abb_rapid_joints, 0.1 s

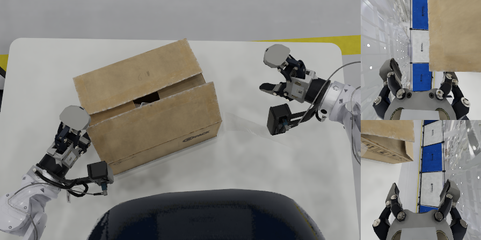R joints -32 -53 55 -63 -133 -9 -46, 583 -185 268, 55 80 -24, 33 6 94, 107. L joints 69 -47 -72 -99 140 4 15, 491 196 270, 81 -58 -7, -11 -3 -99, 107. Camera 247 17 1089, 27 -2 -96, -6 -100 0
T_ROB_R: MoveAbsJ [-32.2,-52.8,55.2,-63.3,-133.2,-8.6,-45.6], vmax, fine, tool0;
T_ROB_R: g_MoveTo 106.8;
T_ROB_L: MoveAbsJ [68.6,-47.5,-71.8,-98.7,140.5,4.2,15.3], vmax, fine, tool0;
T_ROB_L: g_MoveTo 106.8;

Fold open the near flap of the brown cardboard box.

T_ROB_L: MoveAbsJ [73.8,-43.1,-74.7,-108.6,137.6,-0.9,12.7], vmax, fine, tool0;
